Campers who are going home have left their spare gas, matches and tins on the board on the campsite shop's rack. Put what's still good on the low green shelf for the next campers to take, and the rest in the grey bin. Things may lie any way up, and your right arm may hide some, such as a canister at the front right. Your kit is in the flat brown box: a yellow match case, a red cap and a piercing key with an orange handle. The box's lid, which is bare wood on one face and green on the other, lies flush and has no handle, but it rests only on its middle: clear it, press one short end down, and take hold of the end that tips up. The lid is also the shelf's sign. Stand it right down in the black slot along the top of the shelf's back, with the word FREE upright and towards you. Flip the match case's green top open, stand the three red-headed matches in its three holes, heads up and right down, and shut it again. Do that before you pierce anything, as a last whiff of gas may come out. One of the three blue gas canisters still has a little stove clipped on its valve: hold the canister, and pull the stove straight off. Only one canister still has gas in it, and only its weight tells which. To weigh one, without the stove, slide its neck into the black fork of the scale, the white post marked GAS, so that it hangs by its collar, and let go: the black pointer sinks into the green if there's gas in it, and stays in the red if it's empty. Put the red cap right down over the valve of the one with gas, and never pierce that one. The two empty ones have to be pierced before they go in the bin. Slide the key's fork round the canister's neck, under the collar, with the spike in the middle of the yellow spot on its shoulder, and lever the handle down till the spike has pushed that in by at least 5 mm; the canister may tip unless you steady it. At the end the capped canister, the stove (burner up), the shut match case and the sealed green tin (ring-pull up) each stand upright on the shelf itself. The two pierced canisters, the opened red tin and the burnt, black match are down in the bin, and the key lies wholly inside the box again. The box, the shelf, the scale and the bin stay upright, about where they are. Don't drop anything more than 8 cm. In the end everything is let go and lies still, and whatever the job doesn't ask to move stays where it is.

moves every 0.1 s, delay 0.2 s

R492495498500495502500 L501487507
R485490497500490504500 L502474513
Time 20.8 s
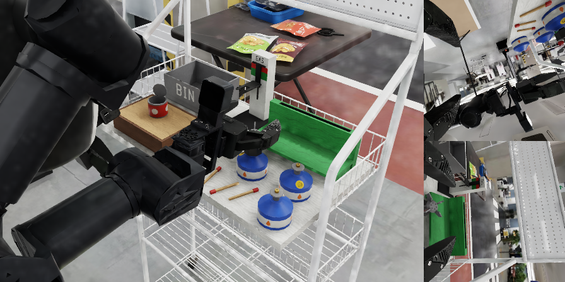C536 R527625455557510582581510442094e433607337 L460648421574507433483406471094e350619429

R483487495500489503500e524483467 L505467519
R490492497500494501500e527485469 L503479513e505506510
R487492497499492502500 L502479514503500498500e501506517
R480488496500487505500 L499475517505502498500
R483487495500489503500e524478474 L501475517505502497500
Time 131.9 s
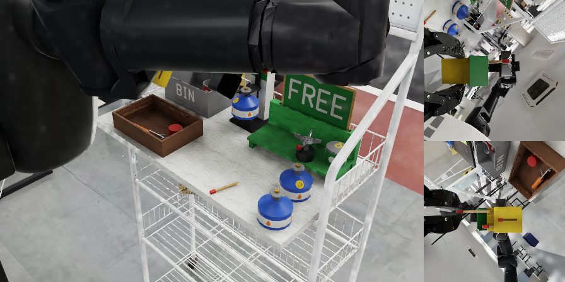C536 R484596489436526572433435464007e537547362 L474609471563480425434436461052e352594513

R498499500501498500495
R497499499500497500495
R499501499
R499501499
R499502498
R498503497
R497504496
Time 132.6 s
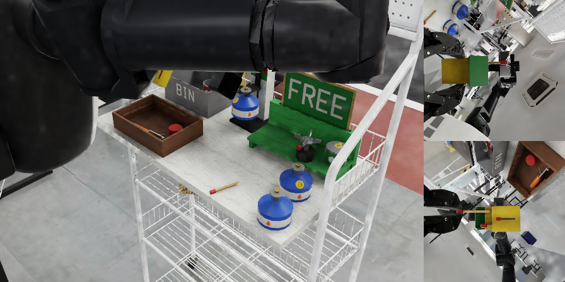C536 R483596488434526571434435462007e537547363 L474609471563480425434436461052e352594513

R497504496
R497505495
R497506495
R496507494
R497505495
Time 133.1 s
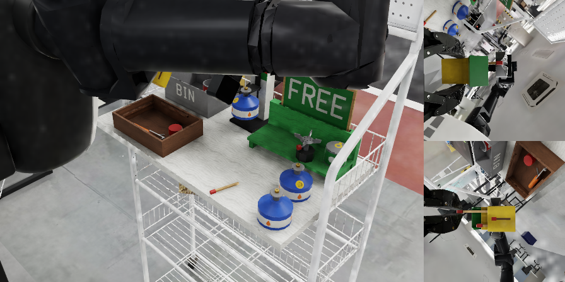C536 R482598486434526571434436462007e537548362 L474609472563480425434436461052e352594513

R497505495
R497505496
R497504497
R498504496
R497505495
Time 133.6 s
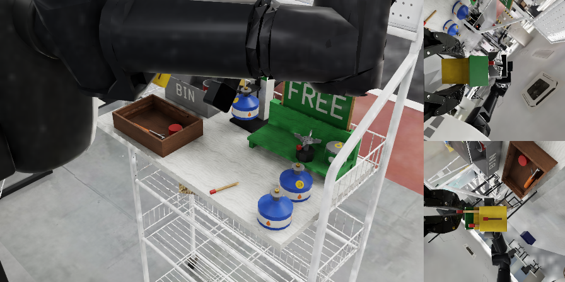C536 R481601484434526571434436462007e537550360 L474609472563480425434436461052e352594513

R497505495
R497505496
R497505495
R497505495
R498504497
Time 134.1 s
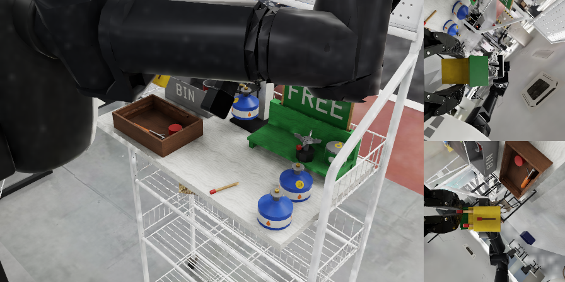C536 R479603482434526571434436462007e537551359 L474609472563480425434436461052e352594513

R498502498
hold
hold
hold
R500500500501500500514
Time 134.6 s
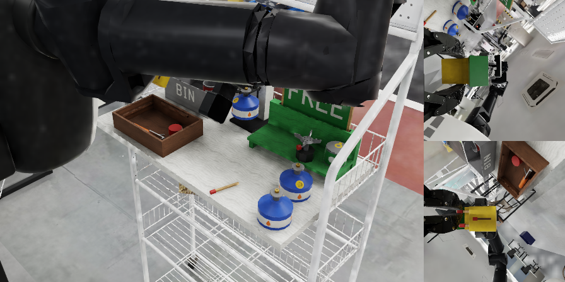C536 R479605481434526571434436462007e536551358 L474609472563480425434436461052e352594513

R500500500501500500508
R500500499500500500505
hold
hold
hold
R509497492499501499507
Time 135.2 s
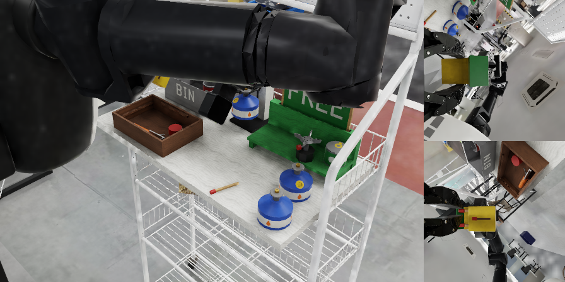C536 R479605481434526571434436462014e536552357 L474609472563480425434436461052e352594513

R517495483497502499507
R516499487493506498505
R510503492491510496500
R504504495489511495500
R502506497487511496500
R502506498487511495500
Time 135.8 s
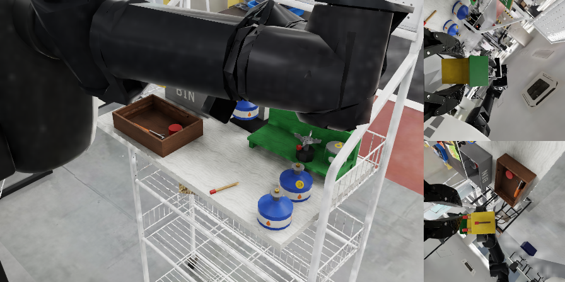C536 R486606475444538574427435478020e533552349 L474609472563480425434436461052e352594513

R503507498488512495500
R502507497488512496500
R502507498487512496500
R502507499487512495500
R502507498487511495500
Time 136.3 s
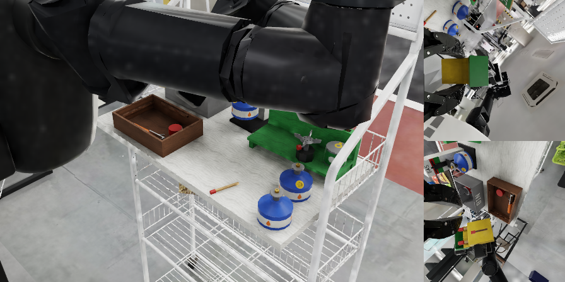C536 R488611474466560572421440513020e532550348 L474609472563480425434436461052e352594513

R502508497487511495500
R503509498488512495500
R503516491488512495500
R503523484487511495500
R501529479488509497500
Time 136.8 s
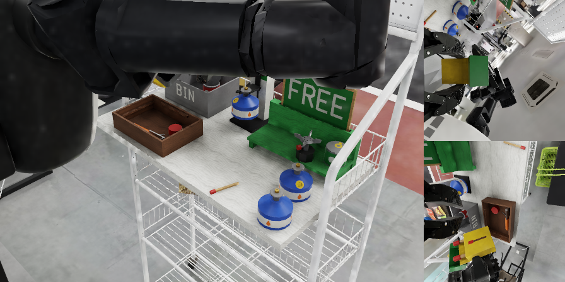C536 R491616473489579561423455545020e536545358 L474609472563480425434436461052e352594513

R501530478490508498500
R502531477491508498500
R500519486495504499500
R499519485494504499500
R503525481493507498500
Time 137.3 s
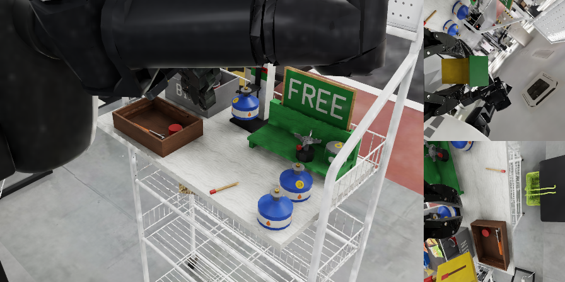C536 R494629463503589546429469564020e538546364 L474609472563480425434436461052e352594513

R501530476491507498500
R500521483494504499500
R500520485494504499500
R504526480492507498500
R503530477491508497500
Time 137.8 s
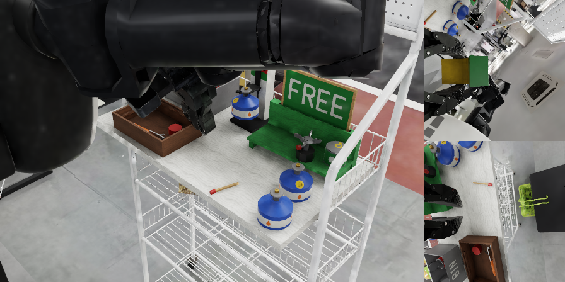C536 R495640455511593536435479573020e539550368 L474609472563480425434436461052e352594513

R502521484494505498500
R501518486495504499500
R504519486495505499500
R502519486495504499500
R502515489496504498500
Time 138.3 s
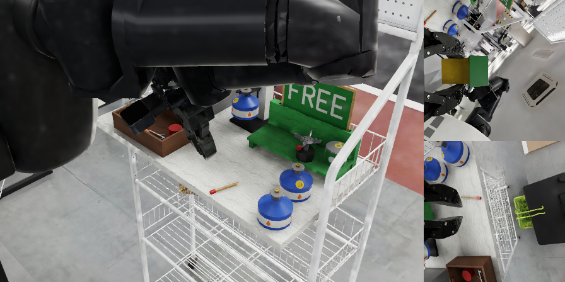C536 R497651446518596524443490582020e539554375 L474609472563480425434436461052e352594513

R501512491496503499500
R501509493497502500500
R502507494498502499500
R501508494498502499500
R501508494498502500500
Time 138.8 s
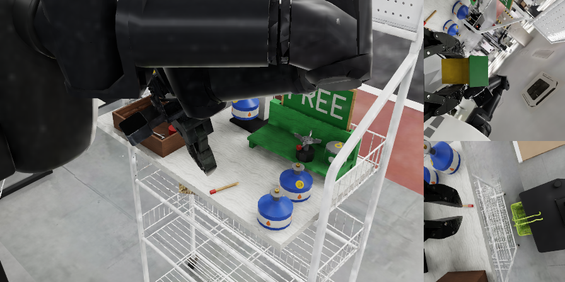C536 R498657442521596517448496585020e540557378 L474609472563480425434436461052e352594513

R502507495498502499500
R502507495
R500505496498501500500
R500503498
hold
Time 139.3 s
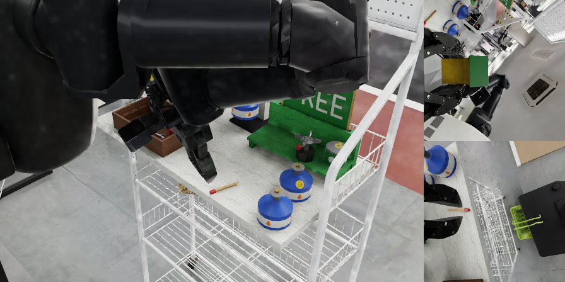C536 R498660439522597514450499587020e540559380 L474609472563480425434436461052e351594513

hold
hold
R504510500 L499505502506498496490
R507520501 L499509505512495492490
R507520500 L497511506514494490490
R505516500 L497511505515495490490
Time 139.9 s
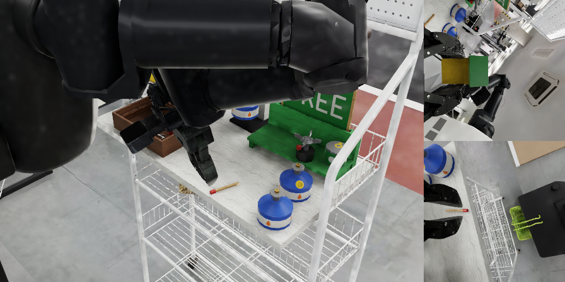C536 R499663440522597513451500587020e539560381 L474610472564482426432441456052e351594513

R503510501 L497512505515495491490
R501506500 L498511506514494490490
R500503500500500500492 L498511506514494490490
R500502500500500500492 L497513506514494491490
R500501500500500500482 L497512507514495490490
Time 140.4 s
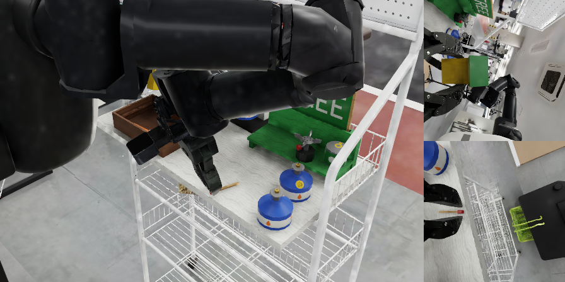C536 R501669440522597512451500587019e539562382 L474615475569489429429470436052e347594511

R500500500500500500486 L497513506514495490490
R500500500500500500493 L499512507514494490490
R500501500500500500494 L498512506514494491490
R498487502501501502494 L498512506514494491490e495509490
R496473503501502504494 L498512506515494490490e497511489
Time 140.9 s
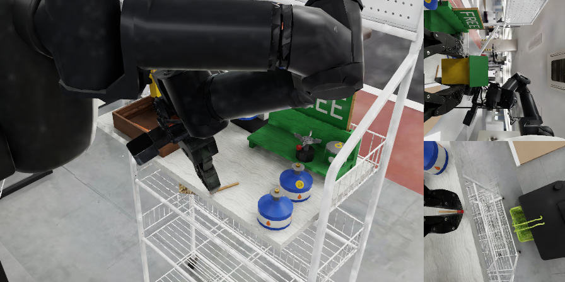C536 R501669440522597513451500587007e539562381 L473620479575494434434503425052e345596508

R492466511504504509494 L499511507513494490490
R488468515505505513494 L498510507512495492490
R488469517506506515494 L499508505509496495490
R488470518506507516494 L499505503506498496490
R488470518506508516494 L499503501502499498490
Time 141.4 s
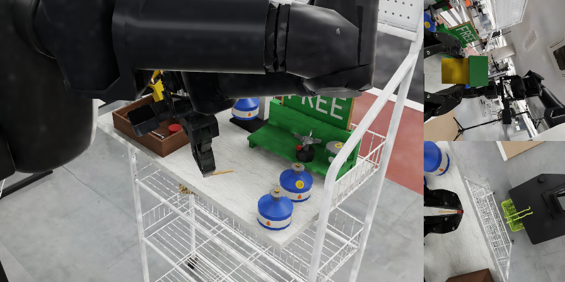C536 R497657442507599514458490590007e539557372 L472625482580497440444532423052e344600504

R489470519506508516494 L500502501
R489471518506507516494
R490471518506507516494
R490471518506508516494
R491471518506508516494
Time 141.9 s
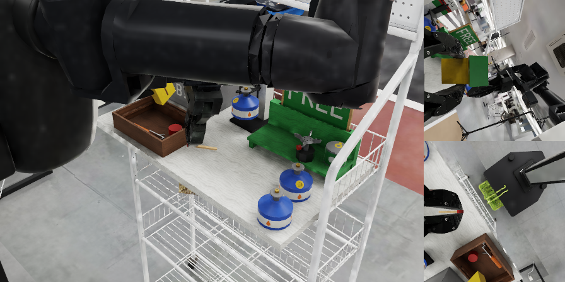C536 R488643450478595523477472593007e537554360 L472626482581497441446536424052e344601503

R490472517506508516494
R490472517505508516494
R489472516505508516494
R489472516506508516494
R488472515505507517494
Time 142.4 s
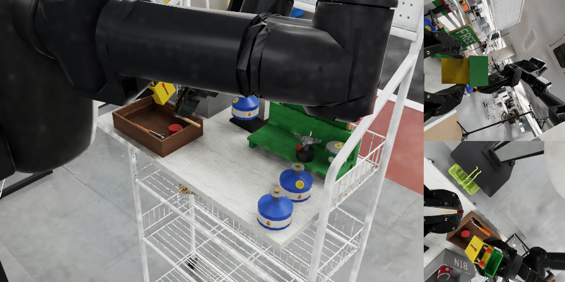C536 R481628458454581536502460592007e535553354 L472626482581497441446536424052e344601503

R488473514505507517494
R489473515505508517494
R488473514504508517494
R488473514505508516494
R488475513505507516494
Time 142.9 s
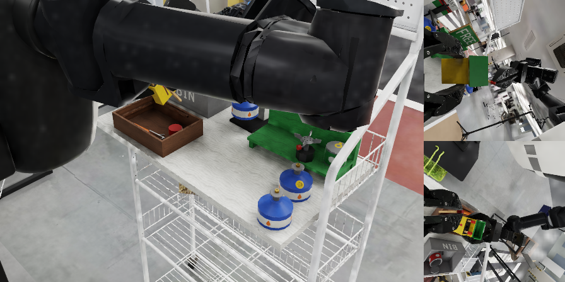C536 R473614466437559550529458586007e534554351 L472626482581497441446536424052e344601503

R492485507503504510494
R494490508502503508494
R491487510503504510494
R492489509502504509494
R494498507501502505494
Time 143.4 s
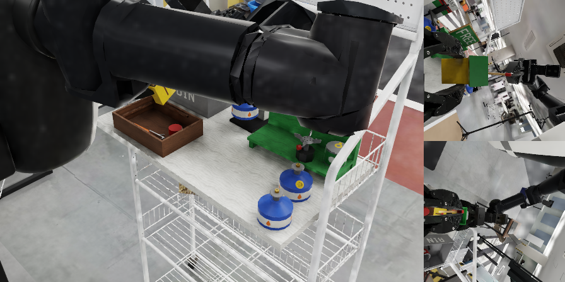C536 R468604472431540560547461579007e534555352 L472626482581497441446536424052e344601503

R495504507501500503494
R497506506
R498505505500501501494
R498504505
R497505505501501501494
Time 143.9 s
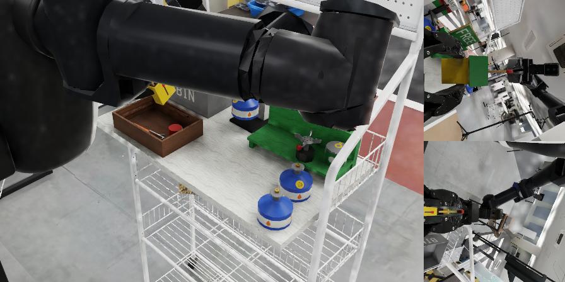C536 R466603475430534563552464577007e535557356 L472626482581497441446536424052e344601503

R498505505
R498504503500500501494
hold
hold
hold
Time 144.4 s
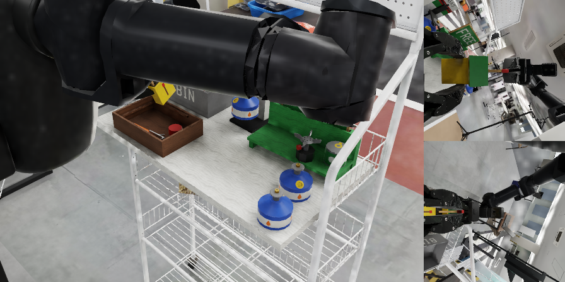C536 R465606477430533564553464577007e536557358 L472626482581497441446536424052e344601503

hold
R498500502499501499494
R496501504
R495500502
R499502501
R501504501
R501505502
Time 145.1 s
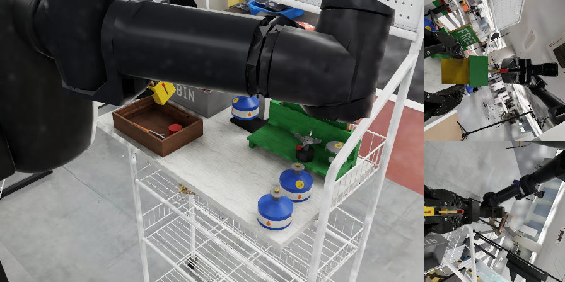C536 R464606479431534564554464576007e537557360 L472626482581497441446536424052e344601503

R502505502
R502506501
R502507501
R502508501
R502507502
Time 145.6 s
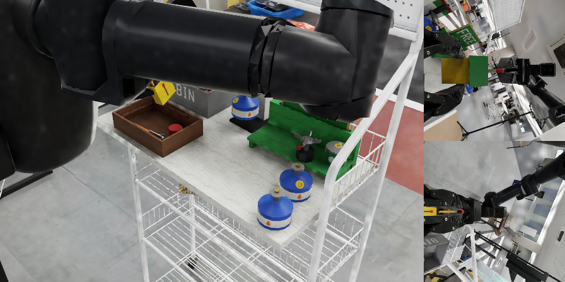C536 R465609479431533564554464576007e537558361 L472626482581497442446535424052e344601503

R502507502
R502507502
R502504501
R502504501
R502506501
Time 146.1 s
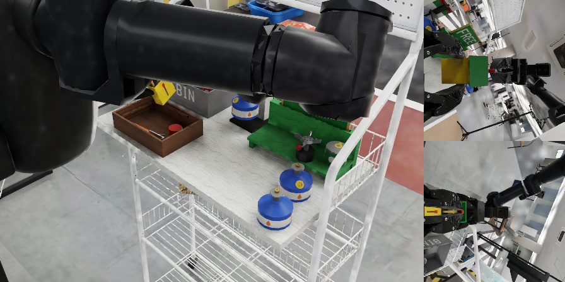C536 R466612480431534564554464576007e537559363 L472626482581497441446535424052e344601503

R502508502
R502507502
R502507502
R502505501
hold
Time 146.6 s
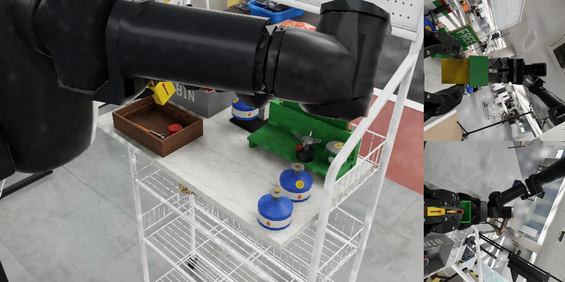C536 R466615481431534564554464576007e538560364 L472626482581497441446535424052e344601503

hold
hold
R499500500500500499514
R500500500500500499508
R499499500500500500505
hold
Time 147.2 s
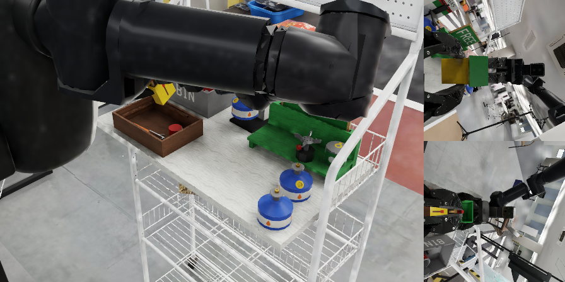C536 R467616481431534564554464576011e538560365 L472626482581497441446535424052e344601503

hold
hold
R509495493498500499500
R517491485496500499500
R518490489492501499511
R512492494488501499511
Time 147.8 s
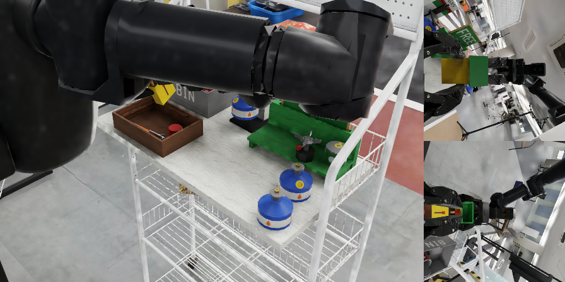C536 R469615479431536563553466577014e537559363 L472626482581497441446535424052e344600504

R508491499486501498519 L501499497499502507490
R507493501484502497514 L503498494498503515490
R506493502483501496520 L503494494498504517490
R506493501483501497515 L503494492497504516490
R507493502483501497528 L504495493497504516490
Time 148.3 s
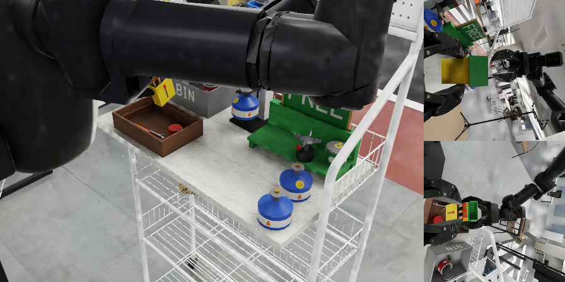C536 R475612476434553553555486582034e537552361 L473626481579507439440525424052e343596506

R509494503483501497522 L503495492497505517490
R510493504484501497515 L504493494498504516490
R510493504483502497506 L504493494498504516490
R510493504483502497500 L504494494498504517490
R510493504483502497500 L505493493497504516490
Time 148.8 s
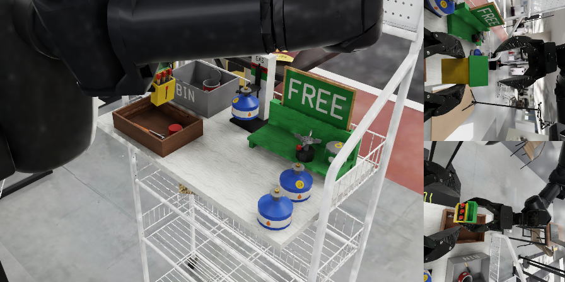C536 R477609476438571534556511582063e538541376 L474625477569527433431499428052e345589513

R510493504483503497500 L505492493497504516490
R509493504483502497500 L505494494497504517490
R509494504484502497500 L505493494498504515490
R509495504485502498500 L505495496498504513490
R507496503489502499500 L503496497499503510490e524502505
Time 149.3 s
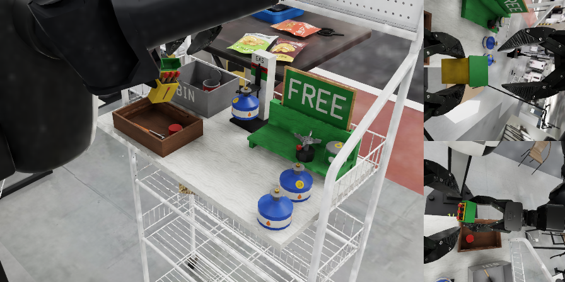C536 R481606477442581510559533573064e534530394 L476623473553542426430472434052e357587519

R508496503490502498500 L503497498499502510490
R508496501487502498500 L504496497498502512490
R505497503492502498500 L504496499498501508490
R505499503495502499500 L503497499499501504490
R504498501495501499500 L501500499499501505490
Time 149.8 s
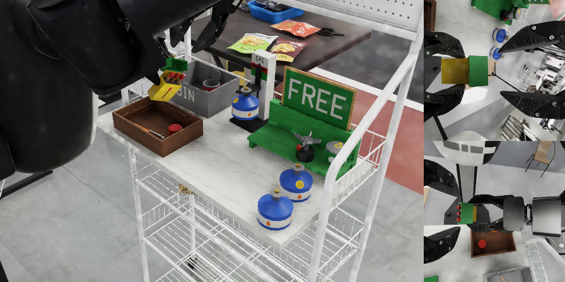C536 R483603477444583493562547563064e528524408 L477622471539549422435455439052e370587522

R502499501497500499500 L501499498499501504490
R502500501
hold
hold
hold
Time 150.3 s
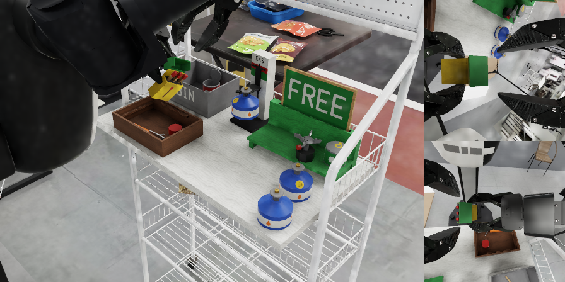C536 R484603478445583489563549560064e526523411 L477622470536550421437451440052e375586523

R496508499
R491515498
R488518496
R489518496
R491513497
R493509498
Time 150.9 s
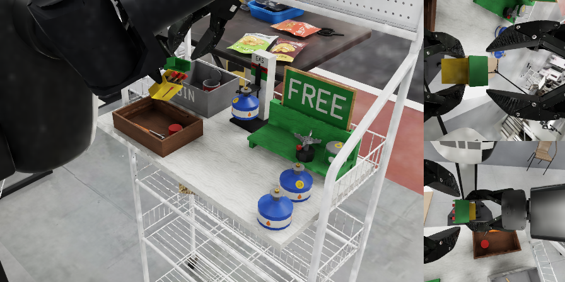C536 R482608477446583490563549560064e527525412 L477622471536550421437451440052e375586523

R496504499500499500484
R498502499499499500484
R499501499500500500488
R500501500500500500495
hold
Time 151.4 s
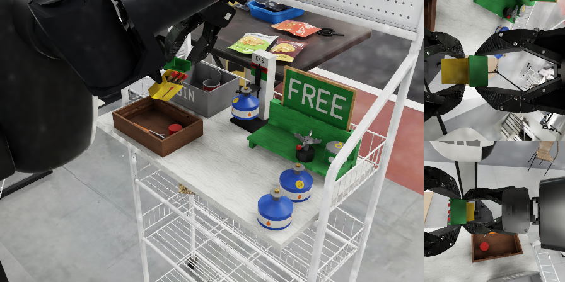C536 R480611477446583489563549560053e527527413 L477622471536550421437451440052e375586523

hold
hold
R500500499505504505506 L501500500498498497490
R501499499510508510500 L502500499495496494490
R501499498511509512500 L501499496493495494490
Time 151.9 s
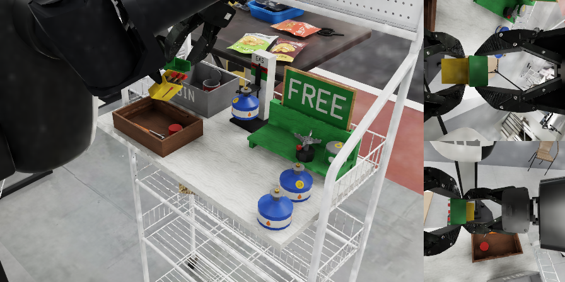C536 R480612477445583491563549560052e528528411 L478622471536550421437451440052e374587522

R500500497511509511500 L500500496493495494490
R501500497512509511500 L501500496493495494490
R501500497511509511500 L501500496493495494490
R500500497511509511500 L501500496493495494490
R501500497511509511500 L501500496493495494490
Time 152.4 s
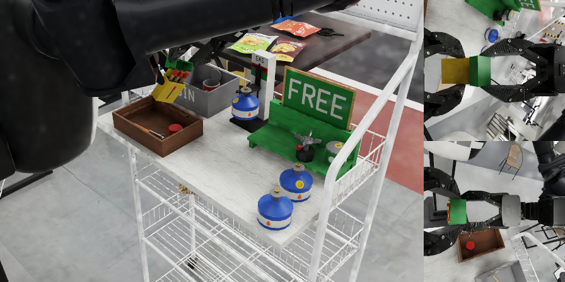C536 R481611477429569518563549560052e537538390 L479621470549536420437452439052e365592519

R501501496511509511500 L501500496493496495490
R500501497511509511500 L500501497493496495490
R500502497512509511500 L501500497493495494490
R500502496512509511500 L500501497493495494490
R501502496511509511500 L500501496493495495490
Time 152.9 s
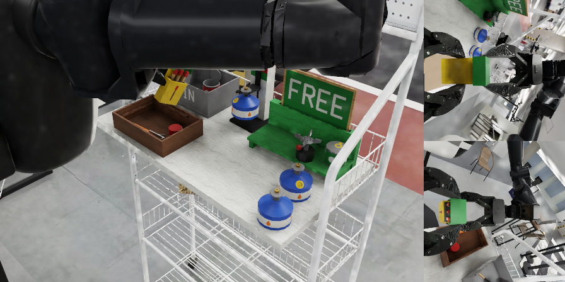C536 R481610476422546543563549560052e539550370 L481621469559521422436452440052e359596514

R501502497511509511500 L501500497493495495490
R501502497511509511500 L501500498493495495490
R501503497511509511500 L501501497493495495490
R501503497511509512500 L502501497493495494490e493515483
R501503496511509512500 L502500497493495494490e494515483
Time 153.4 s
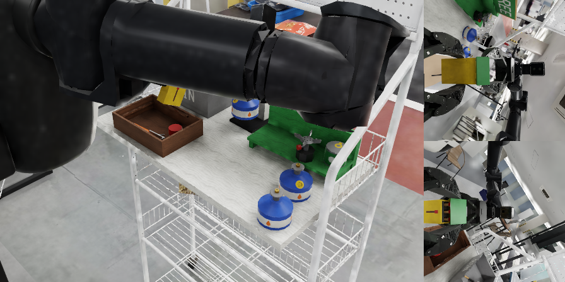C536 R482610476424519563563549561052e536560358 L482620468567505426437452439052e353601508

R501503496511509512500 L501500498493495494490
R501504497511509511500 L501500498493495495490
R501504497510509511500 L501501498493495495490
R501504497510509512500 L502500499493495494490
R501504498511509512500 L502501499494495494490
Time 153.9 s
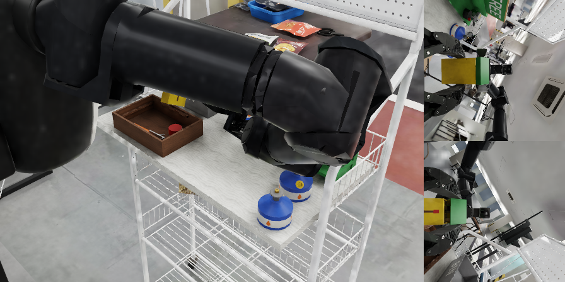C536 R482610474435488575563548561052e534570357 L483619467573488433437452440052e351607501

R501505498511509511500 L502501499494495495490
R501505498511509511500 L502500499493495495490
R501504498511509511500 L502500499493495494490
R500504498506506506514 L500501499496497497490
R500503499501502502513
